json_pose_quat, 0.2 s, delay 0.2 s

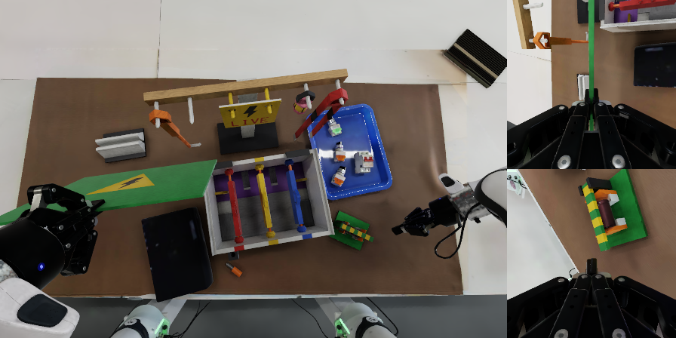R 370 -440 144, -45 58 -68, 44 -52 -73, 0. L 448 258 493, 40 3 -92, -91 -13 -40, 6. Camera 454 18 866, 15 -2 -99, 0 -100 2
{"right": {"position": [0.370, -0.440, 0.144], "rotation": [0.378, -0.864, -0.308, 0.125], "gripper": 0.000}, "left": {"position": [0.448, 0.258, 0.493], "rotation": [0.145, -0.739, 0.642, -0.143], "gripper": 0.006}}

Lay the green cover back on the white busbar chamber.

{"right": {"rotation": [0.378, -0.865, -0.307, 0.125]}, "left": {"position": [0.392, 0.151, 0.410], "rotation": [0.305, -0.697, 0.592, -0.266], "gripper": 0.000}}
